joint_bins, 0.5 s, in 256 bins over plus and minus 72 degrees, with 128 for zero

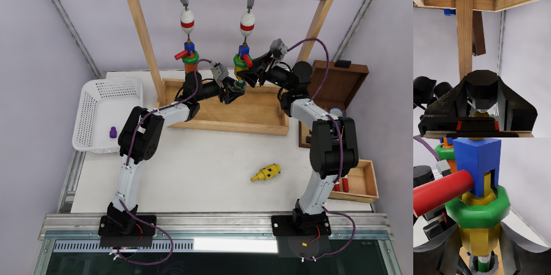R joints 6 106 71 53 -56 16, 472 -105 295, 43 89 18, 90 -44 -1, 44. L joints -30 130 90 44 43 -3, 475 -103 189, 29 -95 5, 96 29 0, 46. Camera -180 3 948, 50 2 -87, 0 -100 -2

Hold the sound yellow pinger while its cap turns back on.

128 128 128 128 128 128 85 128 128 128 128 128 128 92
